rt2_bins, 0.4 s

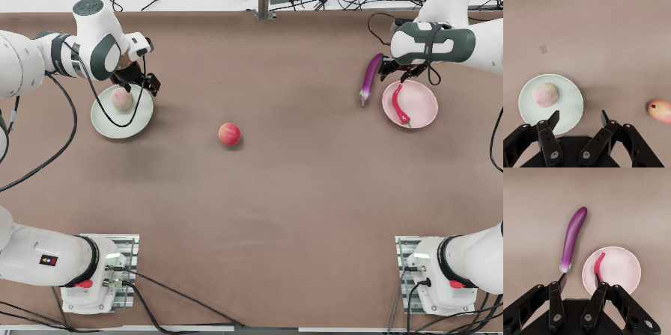R 586 -437 114, 1 2 -100, -12 -99 -2, 64. L 529 403 136, 0 -3 -100, -20 -98 3, 88. Camera -44 29 1042, 32 1 -95, 0 -100 -1

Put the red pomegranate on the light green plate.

0 162 150 110 127 128 98 72 99 51 127 128 129 84 1
